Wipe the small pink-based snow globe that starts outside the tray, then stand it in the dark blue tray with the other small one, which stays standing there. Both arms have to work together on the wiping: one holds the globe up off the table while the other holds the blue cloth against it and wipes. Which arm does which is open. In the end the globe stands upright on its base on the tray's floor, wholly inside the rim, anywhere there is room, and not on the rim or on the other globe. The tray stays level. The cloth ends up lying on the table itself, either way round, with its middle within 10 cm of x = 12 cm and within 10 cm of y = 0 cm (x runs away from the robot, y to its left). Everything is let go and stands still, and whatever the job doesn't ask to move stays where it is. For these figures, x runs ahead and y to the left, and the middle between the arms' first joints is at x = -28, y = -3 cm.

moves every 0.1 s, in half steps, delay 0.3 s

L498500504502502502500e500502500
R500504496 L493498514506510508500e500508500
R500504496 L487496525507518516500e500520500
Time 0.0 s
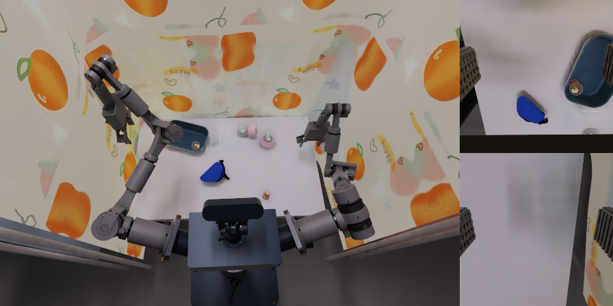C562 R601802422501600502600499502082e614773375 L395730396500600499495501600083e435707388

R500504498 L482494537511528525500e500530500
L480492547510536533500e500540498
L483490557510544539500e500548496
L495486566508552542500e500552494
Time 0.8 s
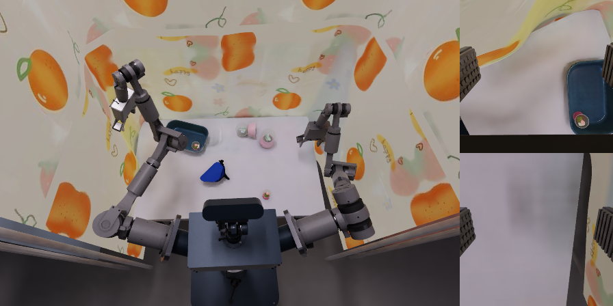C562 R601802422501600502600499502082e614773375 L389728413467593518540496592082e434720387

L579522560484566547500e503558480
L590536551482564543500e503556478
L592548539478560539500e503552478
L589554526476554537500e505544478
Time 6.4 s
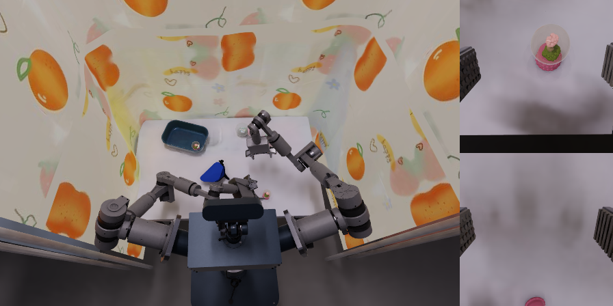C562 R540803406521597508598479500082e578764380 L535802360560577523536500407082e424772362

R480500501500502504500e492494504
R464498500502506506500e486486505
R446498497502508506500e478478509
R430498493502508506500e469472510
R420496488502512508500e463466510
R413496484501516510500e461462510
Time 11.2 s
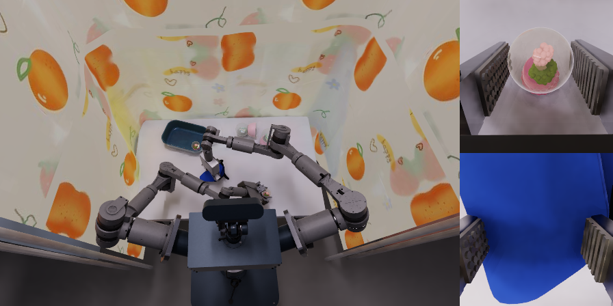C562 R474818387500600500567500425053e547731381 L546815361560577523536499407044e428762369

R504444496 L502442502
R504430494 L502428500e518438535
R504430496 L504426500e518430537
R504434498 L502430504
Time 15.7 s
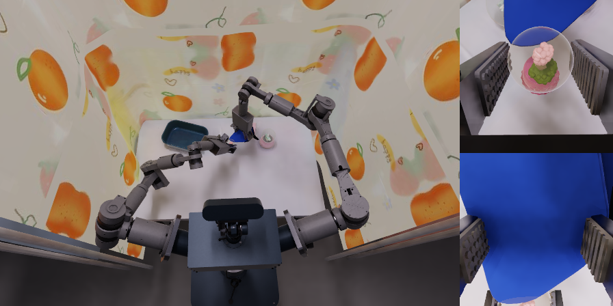C562 R512784425500600501574501433053e580705399 L500781415542577548575500434044e409764372

R492494492
R494498496
R494498496
R496498496
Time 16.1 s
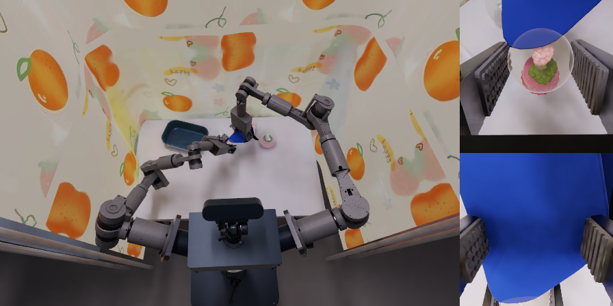C562 R511782424502600502573500432053e578704398 L499781414542577548574500433044e409764372

R496500498
R496500498
R496498496
R496498496
R488498505
R481498515498500502490
R479498513
R480498507
R492498498
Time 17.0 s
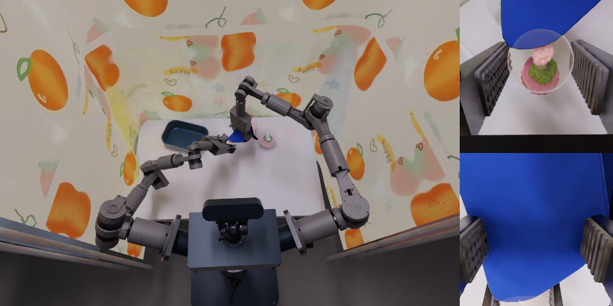C562 R510782425502600501574500433053e577704398 L499781415542577548575501434044e408764372

R504498490
R515500487
R517500483
R517500481
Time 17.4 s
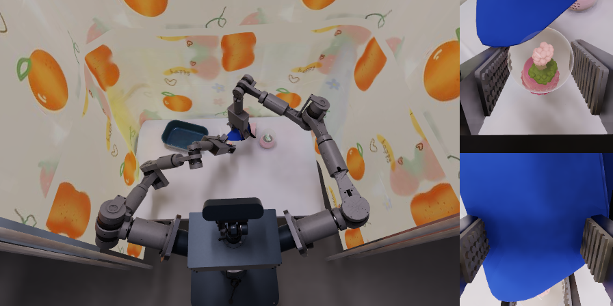C562 R508782426501600502573500432053e574703397 L499782414542578547575501434044e408764372

R517500479
R513500481
R509500480 L500498504
R500500496
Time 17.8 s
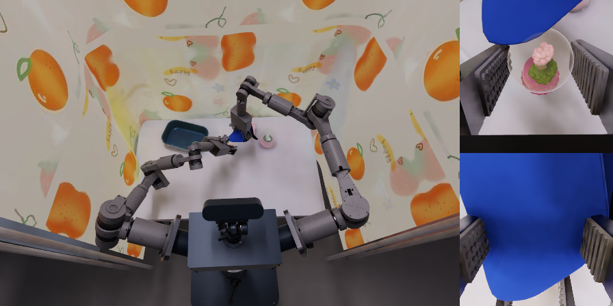C562 R511781423500600502573501431053e579704398 L500782413543577547574500432044e409765372

R492500508
R485500511
R481500515
R479500515
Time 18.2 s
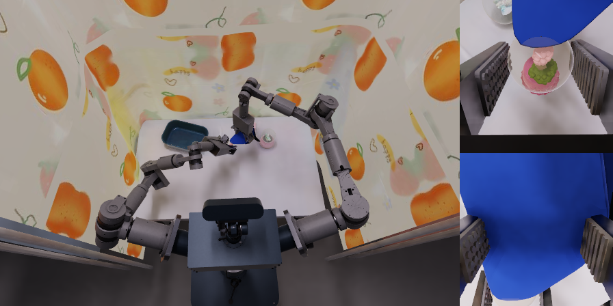C562 R513782421501600501573500432053e581704399 L500782414542578547574500433044e409764372

R477500513
R478500509
R478498505
R492498498
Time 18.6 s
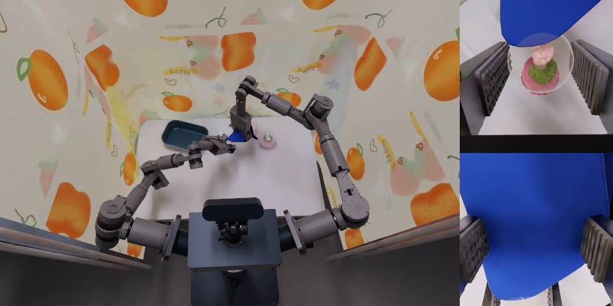C562 R510782425501600501574500433053e577704398 L499782415541578548575501434044e408764372

R506500490
R515500487
R517500483
R517500481
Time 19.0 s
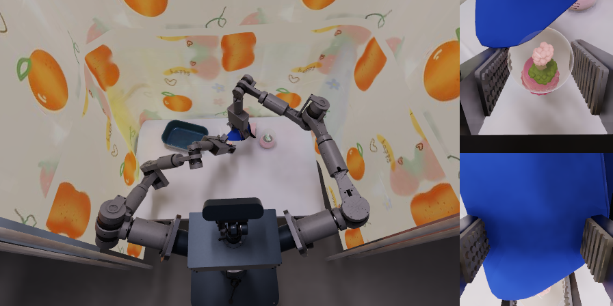C562 R508782426501600502573500432053e574703397 L499782414542578547575500434044e409764372

R515498479
R513500481
R511500481
R500500494
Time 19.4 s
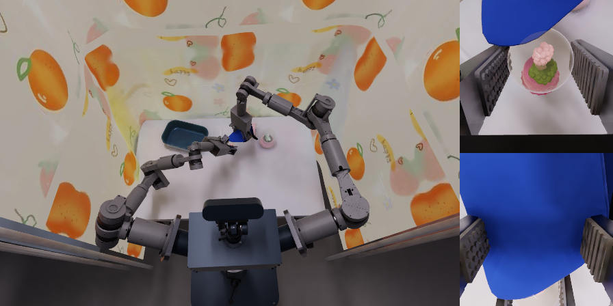C562 R511781424500600503572502431052e579704398 L500782413543578546574500432044e409765372

R492500508
R485500511
R481500513
R477500515
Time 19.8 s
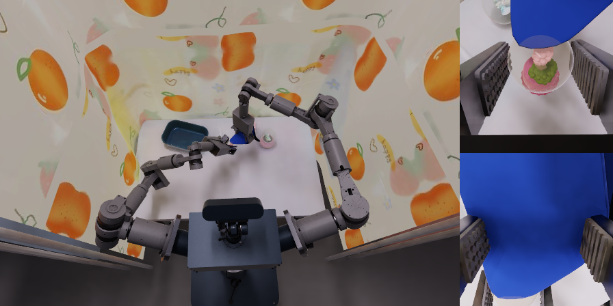C562 R513781421501600501573500432052e581704399 L500782414542578547574500433044e409764372

R477500513
R478500509
R480498505
R492498498
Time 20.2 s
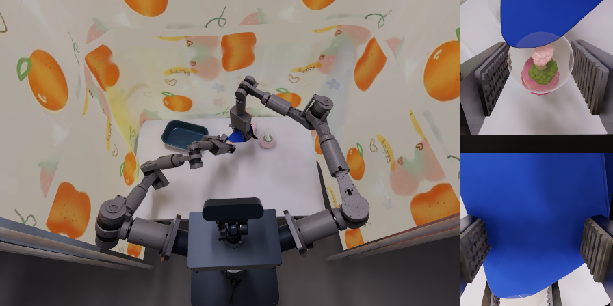C562 R510782424501600501574500433052e577704398 L499782415541578548575501434044e408764372

R506500492
R513500487
R517500483
R517500481
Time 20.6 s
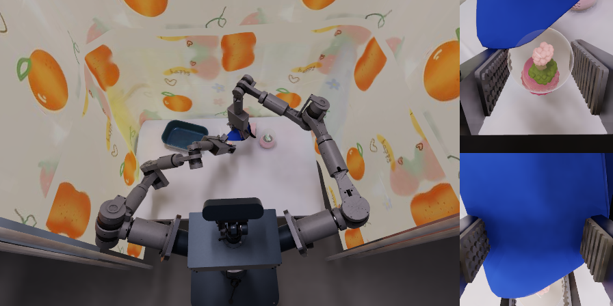C562 R508781426501600502573500432052e574703397 L499782414542578547575500434044e409764372

R517500479
R513500481
R509500482
R508494492
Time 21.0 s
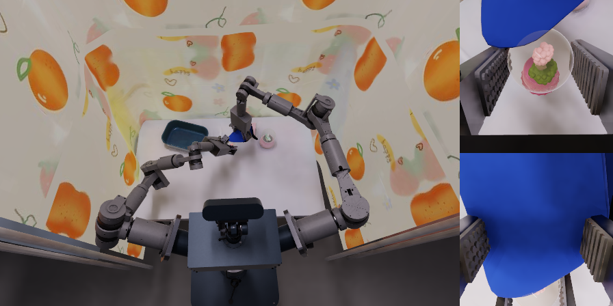C562 R511781423500600503572502431052e579704398 L500782413543578546573500432044e409765372

R510490502
R515480513
R523472519
R525470523
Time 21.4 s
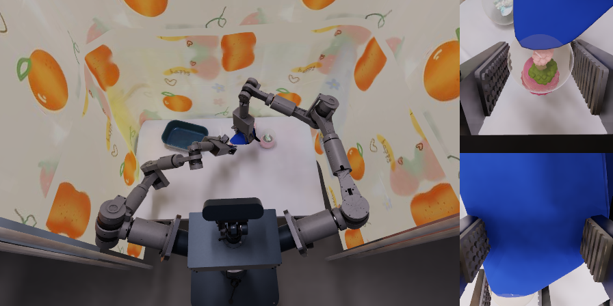C562 R514781421500600501573501432052e583703399 L500781414543577547574500433044e409764372

R527470523
R521476519
R517482515
R510490508
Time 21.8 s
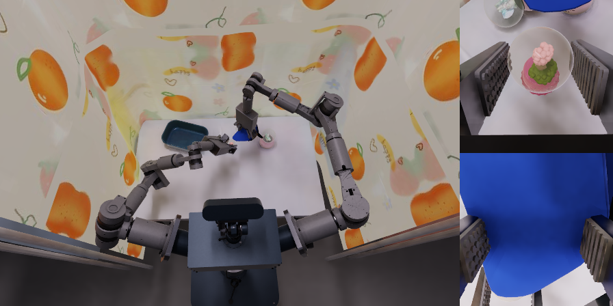C562 R517776423500600500574500433052e585701399 L500781414543577548574500433044e409764372

R502496504
R500500500
hold
hold
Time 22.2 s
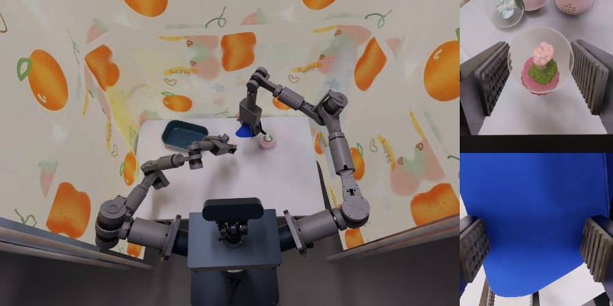C562 R520772426500600501574501433052e587699400 L500781414543577548574500433044e409764372

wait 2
L487504515498490500490e500504498
L455516556496466500490e500508494
L411532598494438498490e501514488
L366544615494418500490e501520484
L334552608496406502490e503522482
L324552585500404502490e503522482
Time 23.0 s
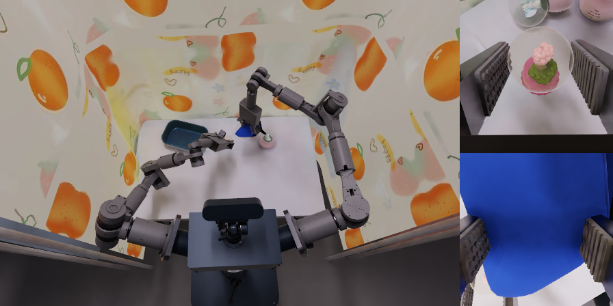C562 R520772426500600501574501433052e587699400 L493782424534577554586499448044e409765372

L331546556502414504490e503520482
L362534529504434504490e503516484
L417522512504460502490e500512490
L470510502500486502490e500504496
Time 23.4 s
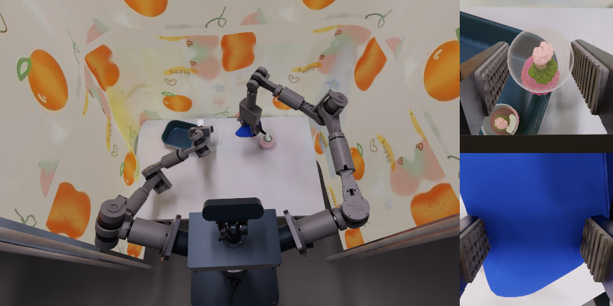C562 R520772426500600501574501433052e587699400 L457793445491578562599499515044e410769368

L496502500
hold
hold
hold
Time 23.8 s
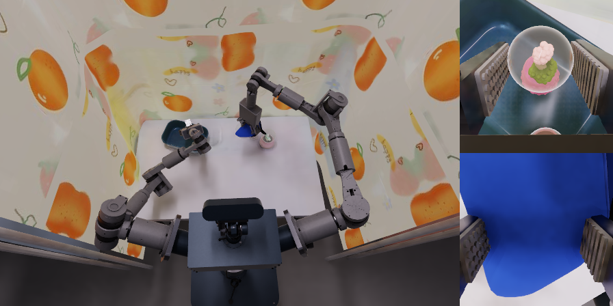C562 R520772426500600501574501433052e587699400 L442797447474577558592500540044e410771366

R480546491500488500490e484528501
R436644459500460498490e448590495
R404712417498440498490e423634482
R418672412498452500490e435612477
R464574450498480500490e471550487
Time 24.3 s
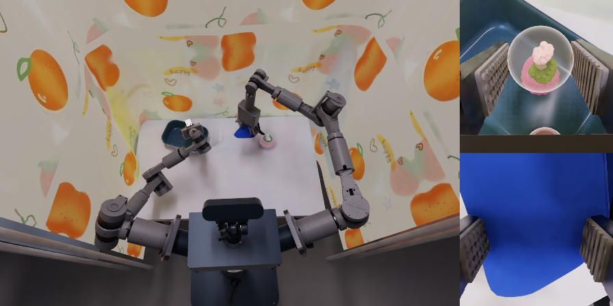C562 R516780425499600502579502439052e585703399 L442797447474577558592501539044e410771366

R493516488
hold
hold
hold
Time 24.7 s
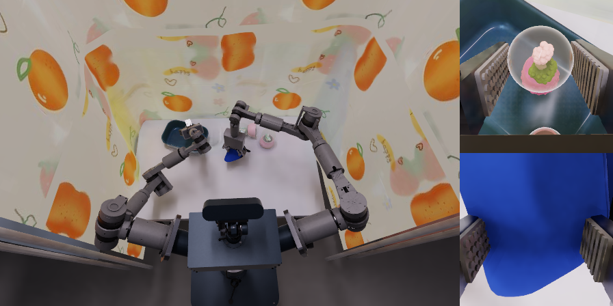C562 R503807412500600501593500462052e575721397 L442797447474577558592501539044e410771366

R500506500 L500510500
R500512500 L500520500
R500514500 L500524498
R500514500 L500526496e480500501
R500516500 L500524498e476496505
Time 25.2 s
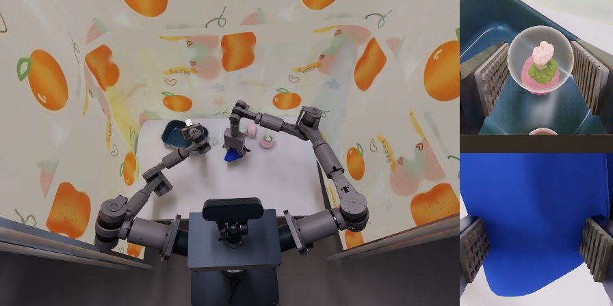C562 R503807413500600501592501462052e575721397 L442797448475577559592500539044e409771366

R500516500 L496522500
R500516500 L498524500502498500490
R500514500 L498524500
R500514500 L498524498e482498501
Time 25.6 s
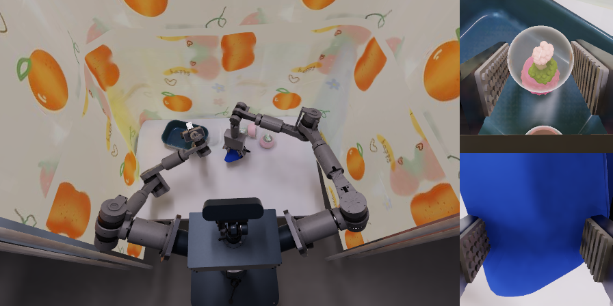C562 R504810413500600501592501462052e575723396 L442803447475577558592500539044e407772365

R500516500 L498524498e480496505
R500516500 L496522502
R500516498 L500524500
R500514498 L500522498
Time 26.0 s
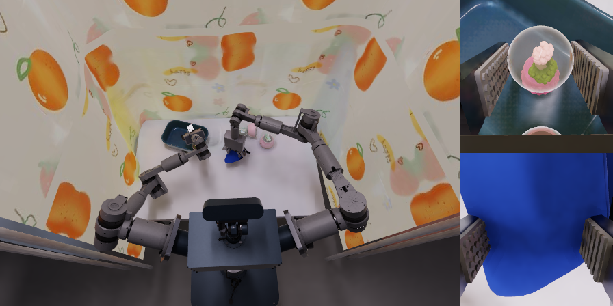C562 R503813413500600501592501462052e575724396 L443809446475577559592500540044e405773364

R500512500 L498518498
R500508500 L498514500e486494505
R500506500 L500512500e486490509
R500504500500498500523 L498504502500502500515
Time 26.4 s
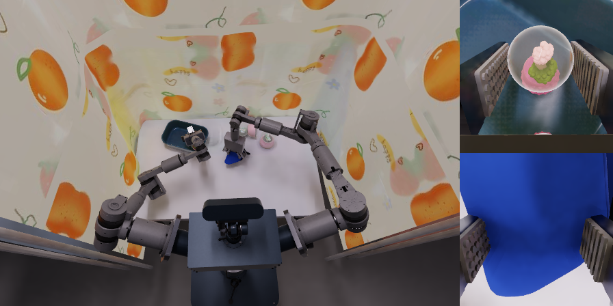C562 R503817413500600501592501462052e574726396 L442812447475577559592500540044e403774364

R500502500500498500523 L498500500500500500515
R500500500500500500521 L498500500500500500515
R500500500500500500508 L500500500500500500509
hold
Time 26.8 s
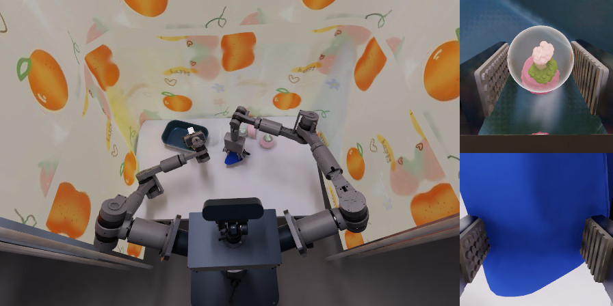C562 R503818413500600501593501462059e574727395 L443814447475576560592499539046e402773365

hold
hold
hold
R500484500 L500482498
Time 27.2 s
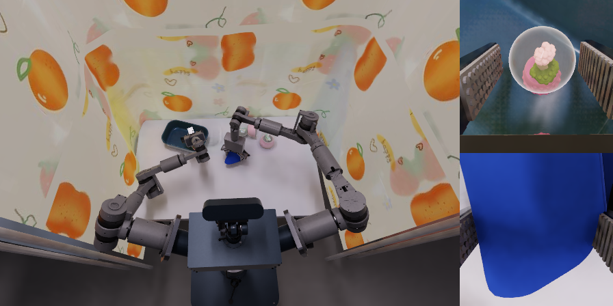C562 R503818413500600501593501463073e574726395 L443814447475577559592499539056e402773365

R500468500 L502462496
R500450500 L506438494
R500440502 L506424492
R498438504500500500508 L506424494502500500524
R500442502500500500508 L506430494502500500524
R500456502500500500507 L506446496500502498520e503468526
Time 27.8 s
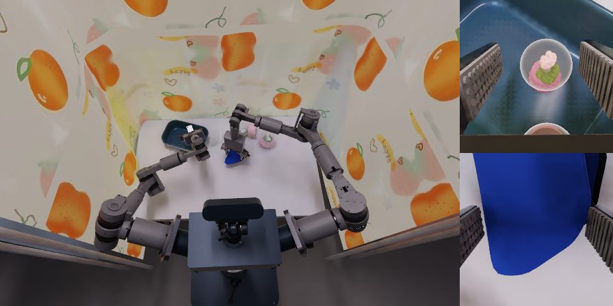C562 R504811412500600500593500463073e574723396 L442806445474577559592500540056e403770367

R500468502 L504458498500502498507e499470522
R498482500 L498478500
R498494502 L502494500
hold
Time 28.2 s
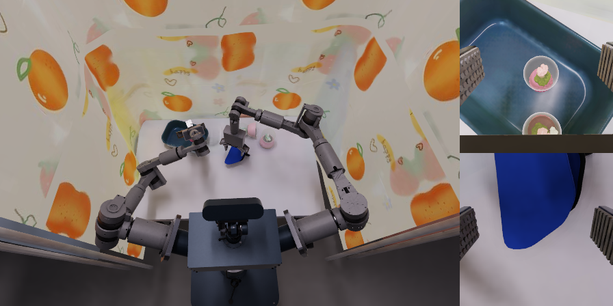C562 R504800412500600500593500463078e574717397 L444793444475577559592499539079e405765372

hold
hold
hold
hold
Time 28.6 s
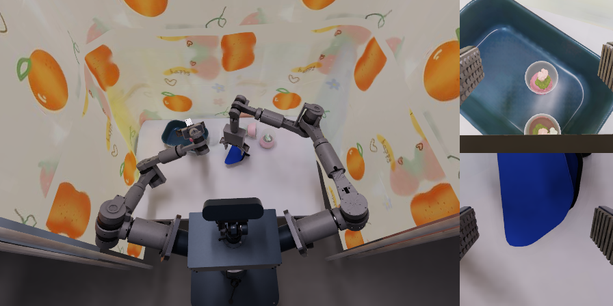C562 R503799413500600500593500463078e574716397 L444790444475577559592499539079e404763373

hold
hold
hold
hold
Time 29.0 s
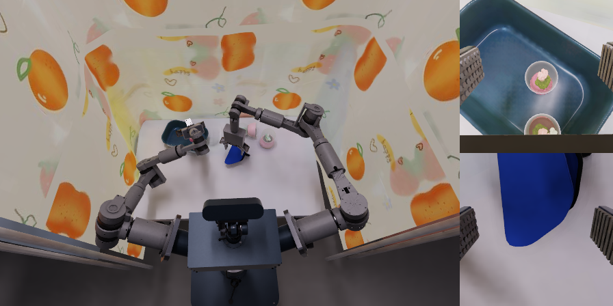C562 R503799413500600500593500463078e574716397 L444790444475577559592499539079e404763373

hold
hold
hold
hold
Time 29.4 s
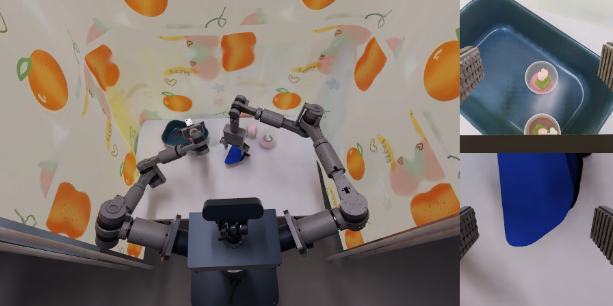C562 R503799413500600500593500463078e574716397 L444790444475577559592499539079e404763373

hold
hold
hold
hold
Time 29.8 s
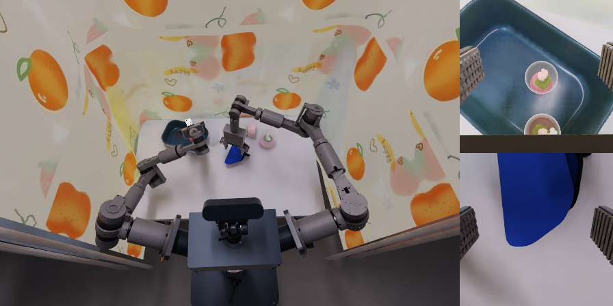C562 R503799413500600500593500463078e574716397 L444790444475577559592499539079e404763373

done
